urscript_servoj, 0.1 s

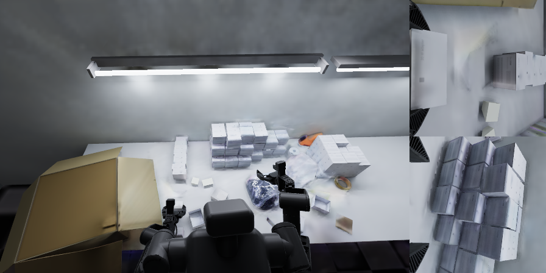R joints 3 -19 -20 -140 -3 76 37, 488 -323 245, 81 23 -54, 28 -96 0, 108. L joints 40 28 3 -142 41 47 28, 319 250 75, 71 -1 -70, -1 -100 0, 96. Camera -90 72 1263, 64 -2 -77, -3 -100 0
servoj([0.0451, -0.3270, -0.3534, -2.4417, -0.0443, 1.3298, 0.6433]) # right
rq_move(0) # right
servoj([0.6974, 0.4929, 0.0534, -2.4861, 0.7187, 0.8179, 0.4850]) # left
rq_move(28) # left

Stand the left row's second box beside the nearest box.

servoj([0.8540, 0.4826, 0.0600, -2.5348, 0.6465, 0.7288, 0.4601]) # left
rq_move(63) # left
